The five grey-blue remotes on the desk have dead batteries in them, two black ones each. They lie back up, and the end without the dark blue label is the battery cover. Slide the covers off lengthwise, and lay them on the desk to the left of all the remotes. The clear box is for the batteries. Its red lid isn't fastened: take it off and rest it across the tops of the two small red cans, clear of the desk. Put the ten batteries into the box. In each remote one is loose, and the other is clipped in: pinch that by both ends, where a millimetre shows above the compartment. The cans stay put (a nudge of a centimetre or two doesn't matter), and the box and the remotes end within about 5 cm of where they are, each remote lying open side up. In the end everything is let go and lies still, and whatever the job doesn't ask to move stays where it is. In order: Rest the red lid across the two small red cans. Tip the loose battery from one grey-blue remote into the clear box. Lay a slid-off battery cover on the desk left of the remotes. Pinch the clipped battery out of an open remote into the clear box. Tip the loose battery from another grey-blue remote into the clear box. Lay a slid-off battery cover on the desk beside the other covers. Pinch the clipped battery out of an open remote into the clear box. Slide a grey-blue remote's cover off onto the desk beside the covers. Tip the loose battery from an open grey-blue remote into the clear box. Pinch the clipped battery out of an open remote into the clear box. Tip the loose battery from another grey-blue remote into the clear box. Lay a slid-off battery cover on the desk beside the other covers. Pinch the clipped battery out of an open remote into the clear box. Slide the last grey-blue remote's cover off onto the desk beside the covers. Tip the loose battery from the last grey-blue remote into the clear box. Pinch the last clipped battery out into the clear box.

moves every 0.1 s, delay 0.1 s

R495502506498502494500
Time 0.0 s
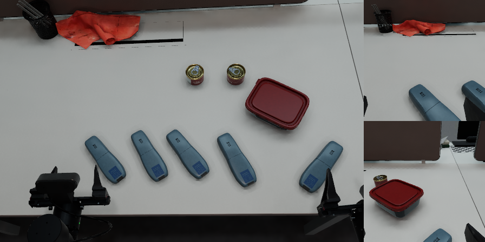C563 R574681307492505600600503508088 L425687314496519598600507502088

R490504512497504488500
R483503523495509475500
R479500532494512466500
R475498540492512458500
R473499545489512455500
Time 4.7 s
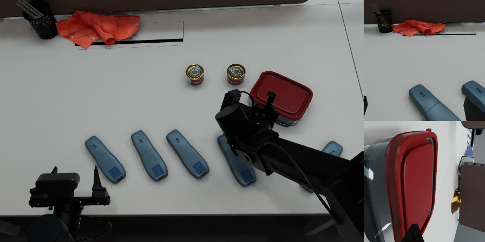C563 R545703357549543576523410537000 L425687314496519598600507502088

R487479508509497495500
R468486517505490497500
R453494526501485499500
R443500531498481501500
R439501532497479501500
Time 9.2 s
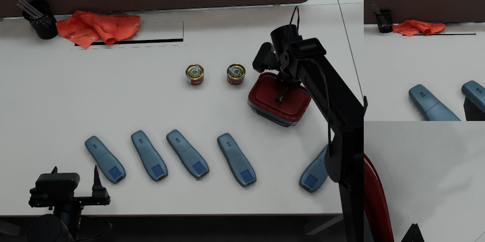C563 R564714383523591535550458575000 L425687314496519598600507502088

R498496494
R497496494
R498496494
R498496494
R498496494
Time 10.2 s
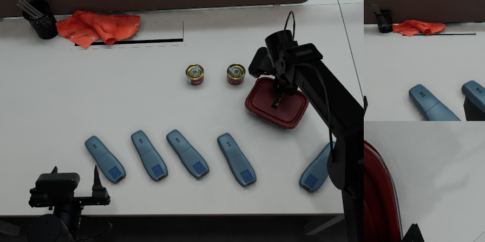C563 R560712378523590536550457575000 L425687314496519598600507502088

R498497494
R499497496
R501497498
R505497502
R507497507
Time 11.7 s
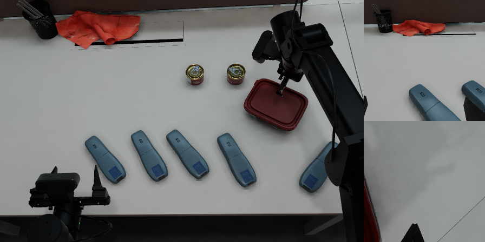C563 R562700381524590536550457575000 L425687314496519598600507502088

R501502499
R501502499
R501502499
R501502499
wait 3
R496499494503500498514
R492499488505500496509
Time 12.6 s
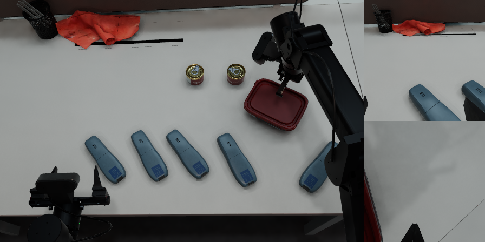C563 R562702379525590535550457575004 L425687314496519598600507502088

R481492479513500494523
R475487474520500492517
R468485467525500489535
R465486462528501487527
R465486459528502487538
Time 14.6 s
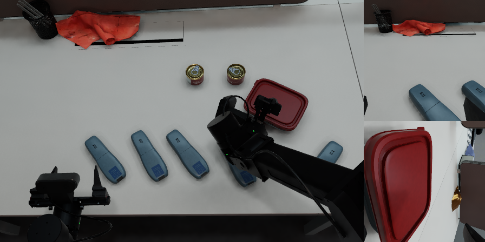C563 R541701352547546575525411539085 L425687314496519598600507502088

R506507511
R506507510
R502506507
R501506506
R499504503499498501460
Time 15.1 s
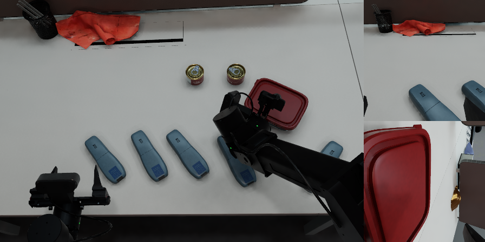C563 R544703356549545575525411538085 L425687314496519598600507502088

R499503502499498501460
R499502500499499501460
R499502500499499501460
R499502500499499501461
R499502500499499501477
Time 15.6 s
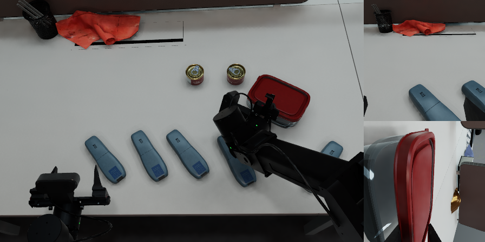C563 R544703356548545575524411538010 L425687314496519598600507502088

R499502500499499501491
R499502500499499501492
R499502499499499500491
R499502499
hold
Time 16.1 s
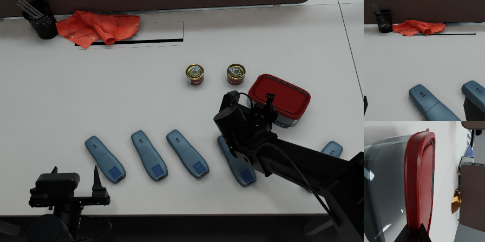C563 R544703356548546575525411538010 L425687314496519598600507502088

R499494500503500498491
R499487500507500495492
R494482504509498494492
R487477509510497495492
R471481520507492497492
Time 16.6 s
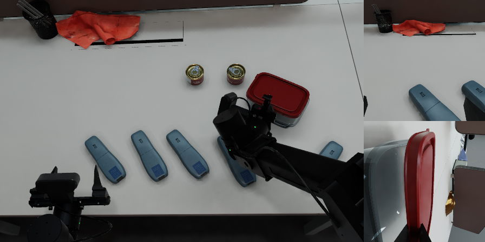C563 R541701357546539580519408535010 L425687314496519598600507502088

R457488529503488499492
R446496534500483500492
R442498535499481500492
R448497532500483500492
R454496528500485501492
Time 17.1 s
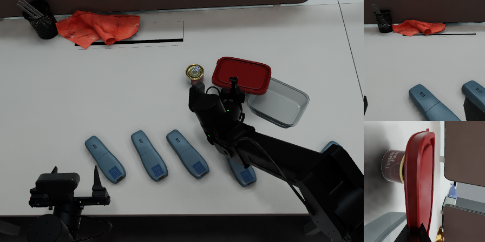C563 R518700373523540589509409539010 L425687314496519598600507502088

R467496520501489500492
R478497513501493500492
R489497507
R496496503
R499495501
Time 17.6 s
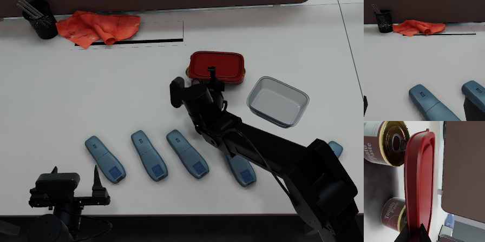C563 R508701378512542590505409541009 L425687314496519598600507502088

R499495501
R499495501
R499495501
R500496501
R501497501
R501498501
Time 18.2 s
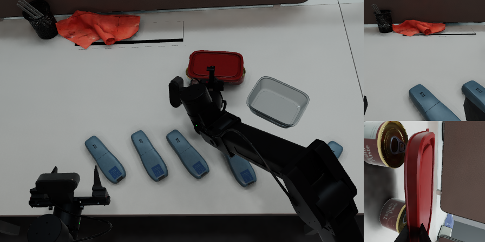C563 R508700379512541590505409541009 L425687314496519598600507502088

hold
hold
hold
R502508501500495500492
R503516503500490499492
R501517502499490500492
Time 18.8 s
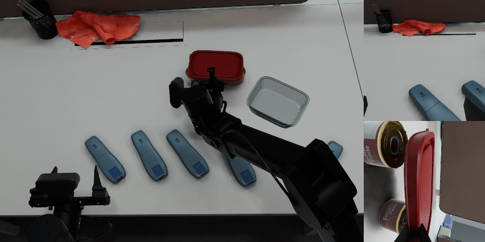C563 R507703378508541591502409541009 L425687314496519598600507502088

R501509503501494501492
R500507502501497501492
R498509500
R498507499
R498504499
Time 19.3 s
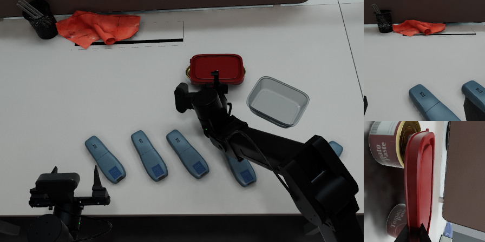C563 R509706380505540592502408540009 L425687314496519598600507502088

R498502499499498500540
R498502499499498500540
R498502499499498500540
R499502499499499500526
R500502499499499500512
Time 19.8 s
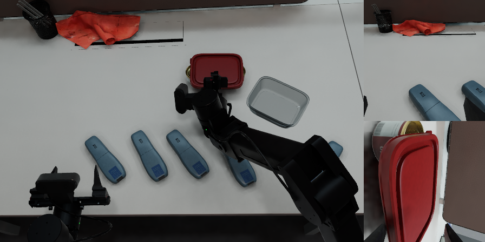C563 R509706380504540592501408540060 L425687314496519598600507502088

hold
hold
hold
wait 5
R500493495 L503503503495500498500
R499487490 L507505507489501495500
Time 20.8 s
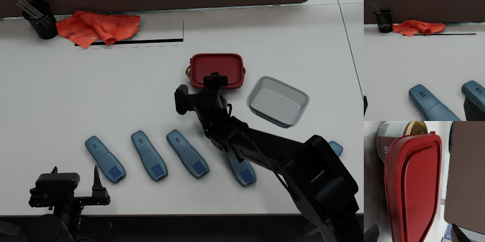C563 R509707379503541591501409541064 L426688314497523597600507501088

R498469488 L512506513481500490494
R499457488 L517507518475499486494
R494465476498502511500 L521512521468496484492
R488481464495503521500 L523517521463495483495
R476502449489504531500 L524520520460493484492
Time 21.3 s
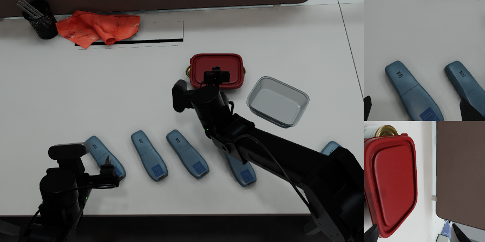C563 R507692369499543591512410542064 L434693323505564577599488504079

R470513443486505538500 L526521518459492485494
R464516443484508540500 L525521517458490488492
R461515447483510540500 L525521514457490489494
R456515450480512538500 L524520512456489492492
R453515453478513536500 L524519510455488494494
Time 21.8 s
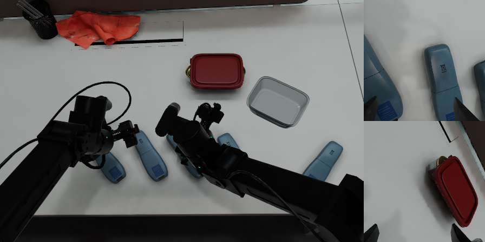C563 R489698343479557579561445557064 L447702335514597522594480529066

R448514458477514534500 L521516507458489497493
R445517461476515531500 L519513503461490499500
R456523469479513524500 L513507498470493500500
R468527477483511517500 L508503494478495501500
R484527489490507509500 L503498492487497501500
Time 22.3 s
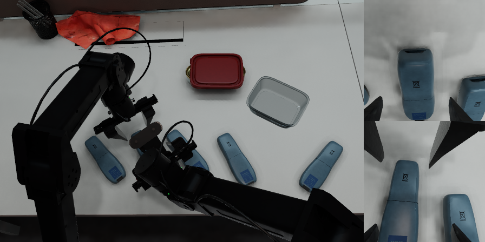C563 R466706325465568564585495552064 L456709342516595475588497547059

R495524497496504504500 L500497492494499501500
R499513501 L499496493497499501500
R499506502 L499497494
R499502502 L499497495
R499502501 L499497495
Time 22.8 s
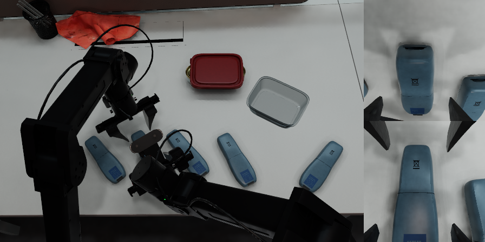C563 R466711325465569563587499549064 L456709341516594471588500548060

R499502501 L499497496
R499502501 L499497498
R499502500 L500498499
hold
hold
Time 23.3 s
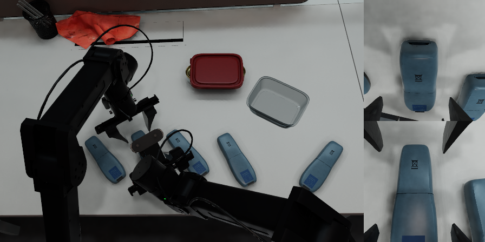C563 R466712325465569563587500549064 L456708340516594469587501548059

hold
R499508500 L500508499
R498517500 L501517499500500499500
R499521499 L502522500
R501521499 L502522502
R500513500 L501518502
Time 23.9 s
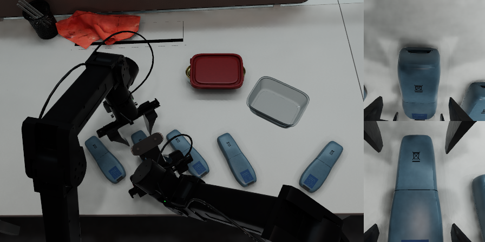C563 R465718325465569563587500549064 L456714340516594470587501548059

R501508500 L501513501
R501504500 L501507501
R501503500 L500505500
R502502500500500499460 L500505499500500499460
R502501500500500499460 L500505500500500499460
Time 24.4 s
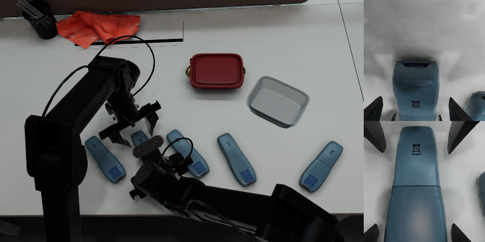C563 R465720325465569563587500549052 L456717340516594470587500549045

R502501500500500499460 L501503500500500499460
R502501500500500499460 L501502500500500500460
R502501500500500499460 L501502500500500500460
R502501500 L500502500499500500460
hold
hold
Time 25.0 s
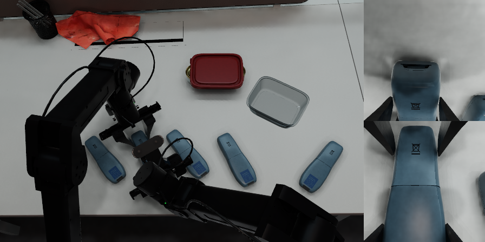C563 R465720325465569563587500549052 L456717340517594470587500549041

L498501503
L496501507
L494501510
L493501512
R500501498 L491501514
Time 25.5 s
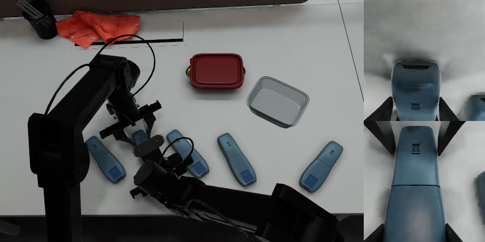C563 R465720326465569563588500548052 L457717341518592466588500548041

R500501498 L489502516504499502490
R499501497 L489502515505499502490
R499501497 L489502514506500503490
R499501498 L493501507503501503490
R499501499 L495502505502501503490
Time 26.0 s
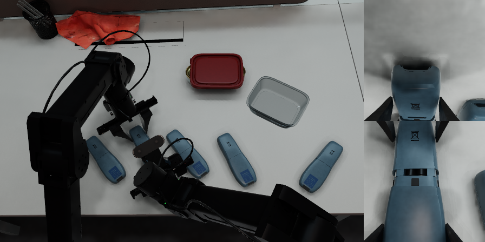C563 R465720325466569564588499548052 L454717344519593468587499550041

R499501499 L495501505502501502490
L496501504502501502490
L497502503502501502490
L497502503
L497501503
L497501502
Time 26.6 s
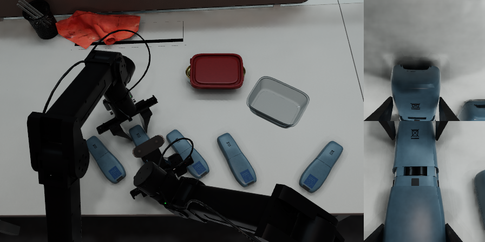C563 R465720325466569564588499548052 L454717344519593469587499549041

L498501502
L497501502
L498501502
L498501502
L498501502
L498501501
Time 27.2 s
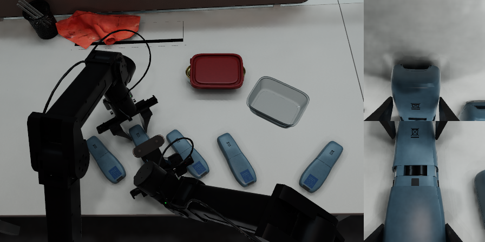C563 R465720325466569564588499548052 L454717345518593469587499549041

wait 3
L498495503
L497490505
L495479503498501499490
L496469497495501497490
L477472488494508496490
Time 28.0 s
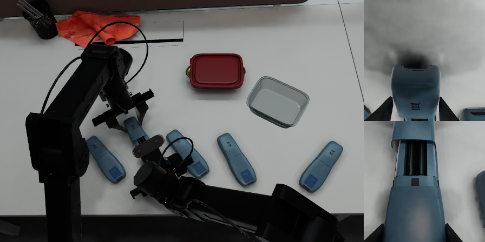C563 R465720325466569563587499549052 L449712351512596475588501547041

L459480482494515496490
L445487481495519496490
L445489482496521495490
R500491500 L448495483495522495490
R501483500 L449499483495522495490
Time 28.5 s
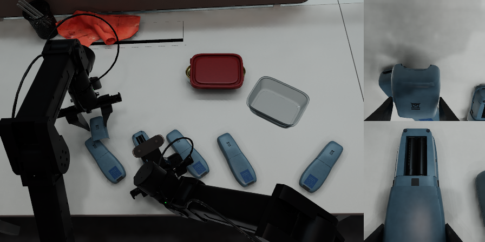C563 R465720325465570563587499549052 L421710347501596471598505520041

R509475503498503503490 L455503484495520494490
R517468510498506507490 L460506487495518494490
R534464520494511513490 L478510491496513493490
R548464527491516516490 L493514492496508493490
R555465530488518517490 L506513493497503493490
